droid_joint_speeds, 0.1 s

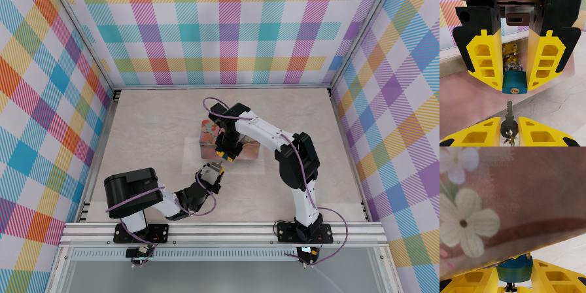R joints 44 117 102 -74 -10 72, 272 -16 120, -10 14 -98, -50 -86 -7, 24. L joints -68 98 17 69 -39 -4, 227 16 112, 87 -47 -17, -49 -87 -7, 13. Camera -167 -3 959, 50 1 -87, 0 -100 -1

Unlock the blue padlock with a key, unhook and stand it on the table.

[0.00, 0.00, 0.00, 0.00, 0.00, 0.00, 0.86, 0.06, 0.00, 0.02, 0.00, 0.08, 0.05, 1.00]
